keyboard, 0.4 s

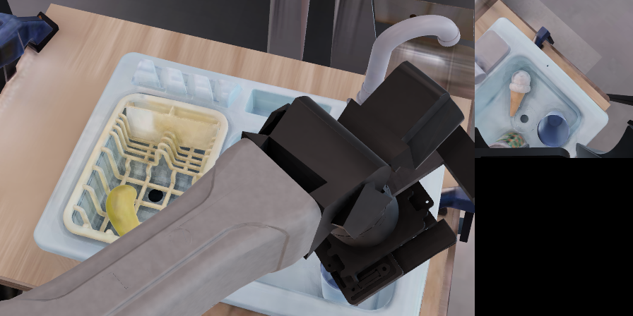R 95 607 267, 35 90 25, 47 6 -88, 59. Camera 748, 0 85 52, 100 0 0

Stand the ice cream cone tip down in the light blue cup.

> r1
